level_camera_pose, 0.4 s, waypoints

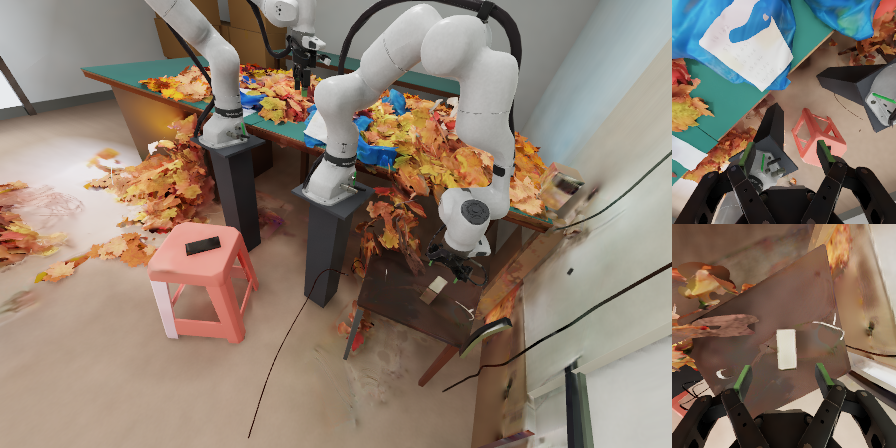R 467 672 565, 22 96 20, 69 0 -73, 86. L -116 309 1188, -1 100 0, 41 1 -91, 85. Camera 832, 8 65 75, 99 -12 0
R617668391522596520569500427086 L471577547499600500541501409085

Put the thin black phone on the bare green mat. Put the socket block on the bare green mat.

R617682391521596521571501429086 L471587525500600500537500407085
